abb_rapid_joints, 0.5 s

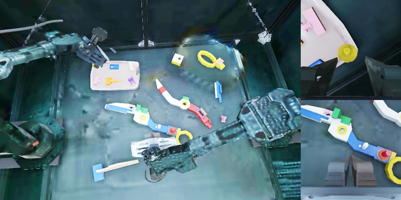R joints 16 34 -12 -33 78 -66, -22 14 71, 54 3 -84, 4 -100 0, 0. L joints 53 12 23 14 43 -9, 340 245 56, 27 -1 -96, 60 78 16, 54. Camera -168 27 795, 37 -3 -93, -9 -100 -1
T_ROB_R: MoveAbsJ [15.7,34.0,-12.5,-32.7,78.1,-66.3], vmax, fine, tool0;
T_ROB_R: g_MoveTo 0.0;
T_ROB_L: MoveAbsJ [52.6,12.1,23.3,14.1,42.5,-9.4], vmax, fine, tool0;
T_ROB_L: g_MoveTo 54.4;

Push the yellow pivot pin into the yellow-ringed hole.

T_ROB_L: MoveAbsJ [52.4,12.8,23.4,14.3,42.8,-9.8], vmax, fine, tool0;
T_ROB_L: g_MoveTo 55.2;
